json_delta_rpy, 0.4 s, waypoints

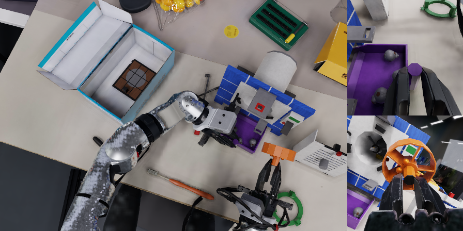R 295 -159 145, 97 7 23, -6 -85 52, 13. L 337 -73 44, -11 -87 -48, -99 13 0, 14. Camera 140 12 807, 25 11 -96, 39 -92 0

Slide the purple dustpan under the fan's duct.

{"right": {"position": {"x": 0.0, "y": 0.0, "z": 0.3}, "rotation": {"roll": -0.2, "pitch": 0.0, "yaw": 0.0}, "grip": 0.00}, "left": {"position": {"x": 3.8, "y": 2.4, "z": -2.8}, "rotation": {"roll": 1.1, "pitch": -0.2, "yaw": 0.1}, "grip": 0.00}}
